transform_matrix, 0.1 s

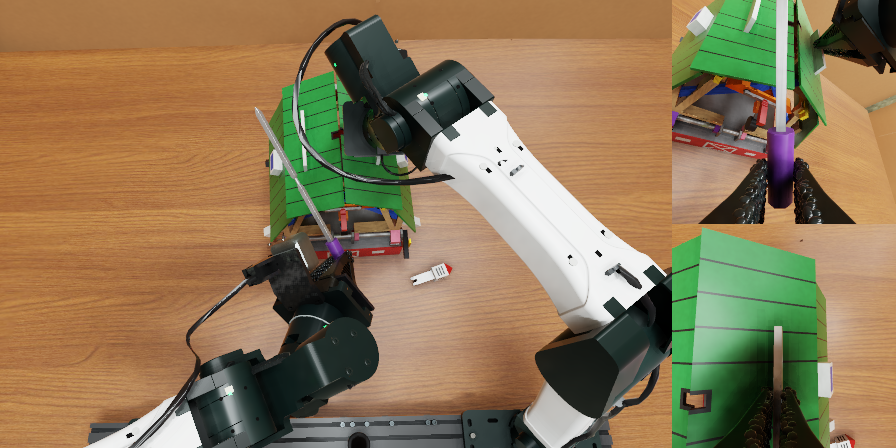R 409 -29 240, 49 3 -87, 4 -100 -2, 5. L 222 27 234, 85 -27 -44, 6 -80 60, 16. Camera 67 33 789, 35 0 -94, -2 -100 0
right matrix: 0.869 0.036 0.494 0.409 0.023 -0.999 0.032 -0.029 0.495 -0.017 -0.869 0.240; gripper: 0.005
left matrix: 0.516 0.056 0.855 0.222 0.540 -0.796 -0.274 0.027 0.665 0.603 -0.441 0.234; gripper: 0.016

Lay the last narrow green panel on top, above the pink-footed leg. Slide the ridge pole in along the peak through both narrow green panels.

right matrix: 0.867 0.038 0.498 0.409 0.023 -0.999 0.036 -0.029 0.499 -0.020 -0.867 0.241; gripper: 0.000
left matrix: 0.516 0.057 0.855 0.222 0.540 -0.796 -0.273 0.027 0.665 0.602 -0.441 0.234; gripper: 0.000
